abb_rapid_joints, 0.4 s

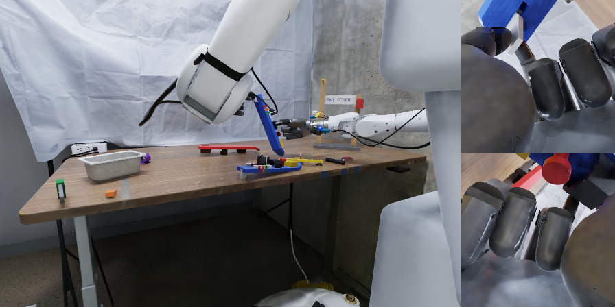R joints -61 -28 -16 -94 11 9 16, 511 -32 139, -5 97 -25, -95 3 32, 41, tips -73 -140 220, -72 -192 221, -31 -144 124, -10 -148 122, 4 -150 111. L joints 49 35 23 -102 -28 2 -11, 554 38 253, 1 -100 2, 92 1 -39, 3, tips -43 154 219, -43 165 219, -23 143 133, -3 147 129, 11 154 117. Camera -321 512 228, 90 -39 -20, -40 -92 0
T_ROB_R: MoveAbsJ [-61.3,-27.9,-15.8,-94.4,11.3,8.9,16.4], vmax, fine, tool0;
T_ROB_R: g_MoveTo 41.1;
T_ROB_R: Set_thumb [-72.8,-140.2,220.5];
T_ROB_R: Set_index [-72.1,-192.3,221.4];
T_ROB_R: Set_middle [-31.3,-143.7,124.0];
T_ROB_R: Set_ring [-9.9,-147.9,121.7];
T_ROB_R: Set_little [4.3,-149.8,110.6];
T_ROB_L: MoveAbsJ [49.4,34.8,23.3,-102.2,-28.3,1.5,-11.2], vmax, fine, tool0;
T_ROB_L: g_MoveTo 3.2;
T_ROB_L: Set_thumb [-43.3,154.2,219.0];
T_ROB_L: Set_index [-43.3,165.3,219.4];
T_ROB_L: Set_middle [-22.7,143.0,132.9];
T_ROB_L: Set_ring [-3.5,146.9,129.0];
T_ROB_L: Set_little [10.7,154.1,117.2];

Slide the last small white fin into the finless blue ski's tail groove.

T_ROB_R: g_MoveTo 0.0;
T_ROB_R: Set_index [-72.0,-192.2,221.4];
T_ROB_L: MoveAbsJ [50.0,34.4,24.0,-101.1,-27.6,0.3,-11.1], vmax, fine, tool0;
T_ROB_L: g_MoveTo 0.0;
T_ROB_L: Set_thumb [-43.3,154.1,219.1];
T_ROB_L: Set_index [-43.3,165.2,219.4];
T_ROB_L: Set_middle [-22.7,143.0,132.8];
